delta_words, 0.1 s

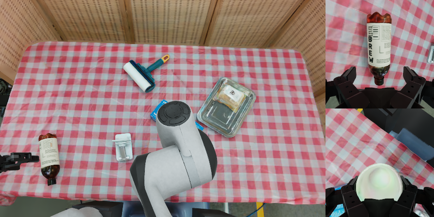R 70 725 79, 13 97 -19, -81 -1 -59, 68. L -459 750 76, 37 92 10, 89 -38 25, 85. Camera 874, 1 94 35, 100 -1 0

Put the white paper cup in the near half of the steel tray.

R right 67 up 7 away 66 cw 7 tipright 1 close 1 L right 0 close 1
